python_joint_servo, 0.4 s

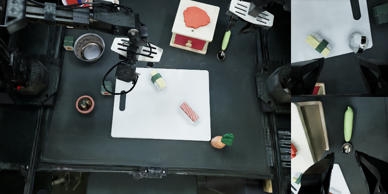R joints -49 -17 45 7 53 54, 184 -273 112, 7 17 -98, -26 -95 -18, 37. L joints 6 10 6 -3 70 111, 33 62 138, -4 -4 -100, 27 96 -5, 55. Camera -289 27 845, 28 2 -96, 4 -100 -1
right.servo_j([-0.857, -0.295, 0.779, 0.123, 0.919, 0.936])
right.gripper.move(0.037)
left.servo_j([0.097, 0.170, 0.112, -0.055, 1.230, 1.943])
left.gripper.move(0.055)

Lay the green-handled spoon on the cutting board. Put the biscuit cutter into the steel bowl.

right.servo_j([-0.952, -0.195, 0.837, 0.195, 0.767, 0.818])
right.gripper.move(0.038)
left.servo_j([0.137, 0.112, 0.198, -0.023, 1.239, 2.113])
left.gripper.move(0.056)
